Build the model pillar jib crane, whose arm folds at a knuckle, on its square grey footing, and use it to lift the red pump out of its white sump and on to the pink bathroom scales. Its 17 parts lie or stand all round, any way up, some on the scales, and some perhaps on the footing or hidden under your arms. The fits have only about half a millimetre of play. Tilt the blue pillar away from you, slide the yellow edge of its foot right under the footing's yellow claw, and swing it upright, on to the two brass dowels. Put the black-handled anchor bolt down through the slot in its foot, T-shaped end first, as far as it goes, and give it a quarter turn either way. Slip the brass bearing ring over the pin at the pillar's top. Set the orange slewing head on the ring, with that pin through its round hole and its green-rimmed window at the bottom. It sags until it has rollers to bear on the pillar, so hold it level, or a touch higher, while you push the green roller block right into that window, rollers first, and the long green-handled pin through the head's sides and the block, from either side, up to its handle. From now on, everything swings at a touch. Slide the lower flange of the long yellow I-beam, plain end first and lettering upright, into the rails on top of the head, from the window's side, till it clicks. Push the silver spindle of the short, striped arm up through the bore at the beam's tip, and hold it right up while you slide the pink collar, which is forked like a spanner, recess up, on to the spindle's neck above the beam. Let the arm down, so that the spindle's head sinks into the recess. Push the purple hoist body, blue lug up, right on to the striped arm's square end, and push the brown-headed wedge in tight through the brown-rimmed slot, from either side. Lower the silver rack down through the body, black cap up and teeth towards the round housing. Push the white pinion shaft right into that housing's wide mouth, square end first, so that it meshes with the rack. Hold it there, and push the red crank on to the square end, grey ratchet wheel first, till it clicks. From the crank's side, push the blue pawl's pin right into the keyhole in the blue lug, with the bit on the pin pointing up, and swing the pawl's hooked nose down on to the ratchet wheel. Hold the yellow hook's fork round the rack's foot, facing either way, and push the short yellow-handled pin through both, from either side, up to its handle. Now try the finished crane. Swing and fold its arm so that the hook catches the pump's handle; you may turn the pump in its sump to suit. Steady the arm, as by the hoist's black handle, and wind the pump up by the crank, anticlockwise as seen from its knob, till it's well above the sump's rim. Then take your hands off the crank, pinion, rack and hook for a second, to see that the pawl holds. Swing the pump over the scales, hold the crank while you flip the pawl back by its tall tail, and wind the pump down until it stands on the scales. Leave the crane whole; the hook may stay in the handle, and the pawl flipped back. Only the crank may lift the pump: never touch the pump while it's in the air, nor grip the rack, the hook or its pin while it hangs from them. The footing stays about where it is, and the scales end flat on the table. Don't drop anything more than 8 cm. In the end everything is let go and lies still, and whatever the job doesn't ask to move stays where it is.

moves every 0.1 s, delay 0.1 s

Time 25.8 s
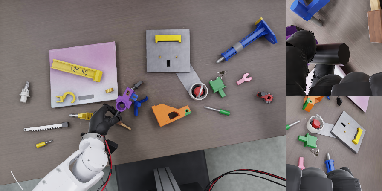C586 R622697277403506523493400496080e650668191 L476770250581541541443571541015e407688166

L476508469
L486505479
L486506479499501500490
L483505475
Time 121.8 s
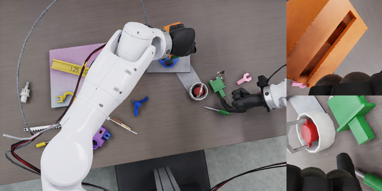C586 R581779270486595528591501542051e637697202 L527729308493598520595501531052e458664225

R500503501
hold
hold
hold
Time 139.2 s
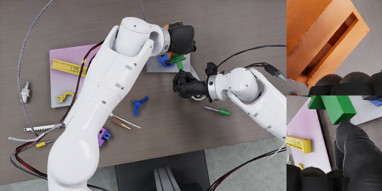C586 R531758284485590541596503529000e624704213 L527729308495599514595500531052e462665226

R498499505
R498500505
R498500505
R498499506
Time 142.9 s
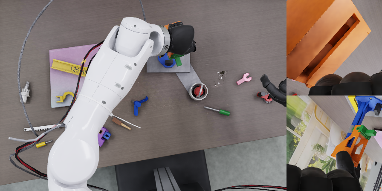C586 R595720272446584509550540423048e649641181 L527729308495599514595500531052e462665226

R503525485489514509500
R501528485488514509500
R497533484487513510500
R495535484488513510500
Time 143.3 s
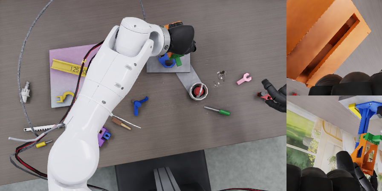C586 R597729268437577510527534410048e649643181 L527729308495599514595500531052e462665226

R492537483489513510500
R490538483489513509500
R492527487492508506500
R490527488492507506500
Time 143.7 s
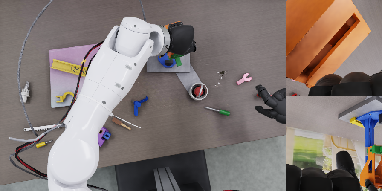C586 R595742264430570512507523403048e651651183 L527729308495599514595500531052e462665226

R490532489492510507500
R489532486492508507500
R489532487493508507500
R489534489493509506500
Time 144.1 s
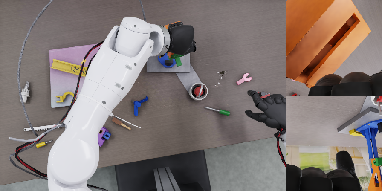C586 R591753260426565515493515401048e652660184 L527729308495599514595500531052e462665226

R486537487492509507500
R491523491494505505500
R490522491495504504500
R490525492495506503500
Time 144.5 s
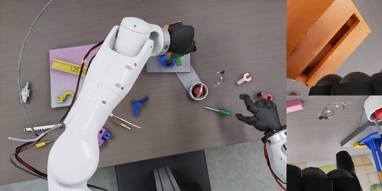C586 R587764258423561518482506402048e651671185 L527729308495599514595500531052e462665226

R488526489495506504500
R491521491496504504500
R494517493497503503500
R495513494498502502500
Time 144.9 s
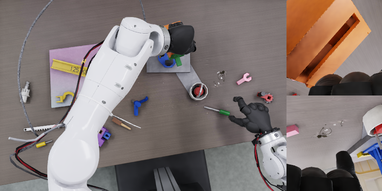C586 R583772256421558520475500403048e650679186 L527729308495599514595500531051e462665226

R495512494498502501500
R495511495
R495509495498501501500
R496508495498501502500
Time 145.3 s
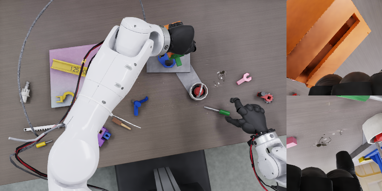C586 R581776255421558521473499404048e649683186 L527729308495599514595500531051e462665226

R497509495
R497509495498501501500
R497506496
R499504496
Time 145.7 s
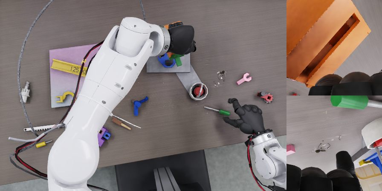C586 R580778255421557521472497404048e648685186 L527729308495599514595500531051e462665226

R500503496
R500503496
R500503496
R500503496
R500502497
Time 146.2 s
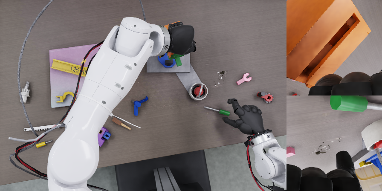C586 R580779254421557521472497404048e648686186 L527729308495599514595500531051e462665226

hold
hold
hold
hold
R502508498501501500481
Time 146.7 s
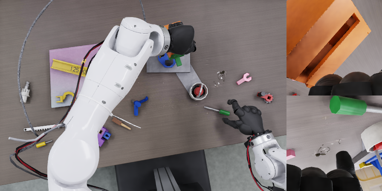C586 R580779253421557521472496404048e648686186 L527729308495599514595500531051e462665226

R505517495502501500481
R502522495501500500494
R498520498
R495514501
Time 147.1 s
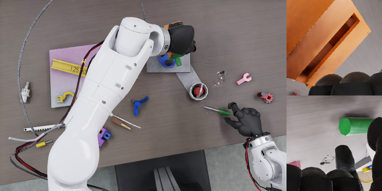C586 R581785252421556522471497404030e646690185 L527729308495599514595500531051e462665226

R494510501
R496504502500500500491
R499500502500500500491
R500499501501500499493
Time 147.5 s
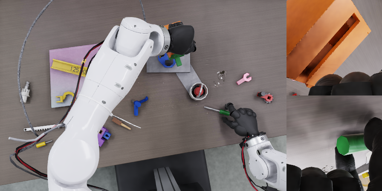C586 R579789252420556522471497404024e645694185 L527729308495599514595500531051e462665226

R500498501
hold
hold
R500499501500500500484
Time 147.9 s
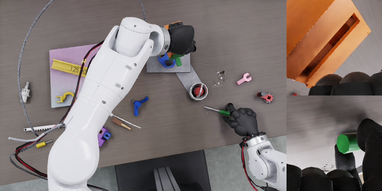C586 R579789252421557523471498404018e645694185 L527729308495599514595500531051e462665226

R500499501500500500484
R501500501500500500491
R501500501500500500491
R500500501500500500491
R500497501
R500494500
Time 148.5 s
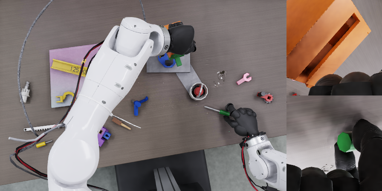C586 R579788252421557523471498404012e645694185 L527729308495599514595500531051e462665226

R500488500
R500484500
R500479500
R499476499
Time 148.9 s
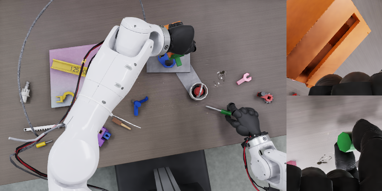C586 R580783253421557523471498404012e646690185 L527729308495599514595500531051e462665226

R499485499
R499495499
hold
hold
